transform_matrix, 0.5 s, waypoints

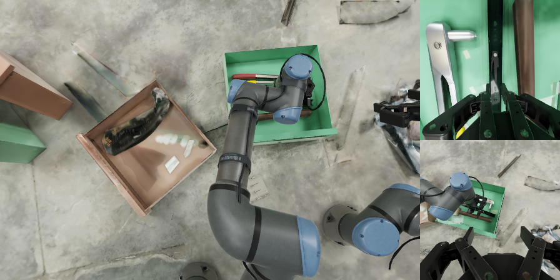R 372 -363 433, 51 0 -86, 0 -100 1, 87. L 545 -234 32, -4 0 -100, -93 36 4, 24. Camera 360 113 1027, 13 -5 -99, -36 -93 0
right matrix: 0.863 0.005 0.506 0.372 0.007 -1.000 -0.003 -0.363 0.506 0.007 -0.863 0.433; gripper: 0.087
left matrix: -0.361 -0.932 -0.039 0.545 -0.933 0.361 0.003 -0.234 0.011 0.038 -0.999 0.032; gripper: 0.024

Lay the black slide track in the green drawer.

left matrix: -0.361 -0.932 -0.045 0.545 -0.933 0.361 0.012 -0.235 0.004 0.046 -0.999 0.035; gripper: 0.037
